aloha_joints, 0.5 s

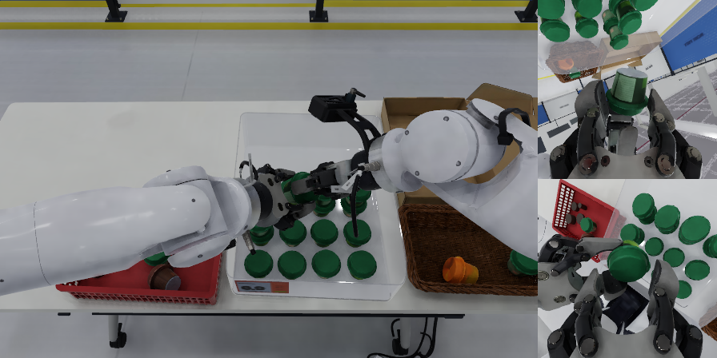R joints -13 -51 21 -94 9 24 57, 502 -40 259, 30 59 -75, 45 -78 -43, 67. L joints -5 -54 12 -104 -152 -9 31, 502 -15 237, 55 -55 -63, 84 39 39, 54. Camera 153 18 773, 57 2 -82, 1 -100 -2
[-0.080, -0.947, 0.209, -1.812, -2.659, -0.150, 0.550, 0.45, -0.219, -0.883, 0.372, -1.646, 0.150, 0.415, 1.002, 0.56]

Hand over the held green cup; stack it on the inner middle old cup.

[-0.080, -0.947, 0.209, -1.812, -2.659, -0.150, 0.550, 0.37, -0.237, -0.921, 0.352, -1.606, 0.131, 0.406, 0.974, 0.56]
